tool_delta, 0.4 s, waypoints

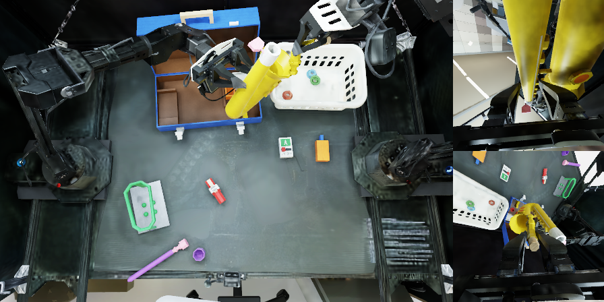R 134 483 311, -41 90 -14, -73 -42 -54, 18. L 38 558 286, 75 -15 -64, 65 31 69, 39. Camera 860, -2 98 22, 100 2 0

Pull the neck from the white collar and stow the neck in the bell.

R474480505497504515482 L510503498500501499490
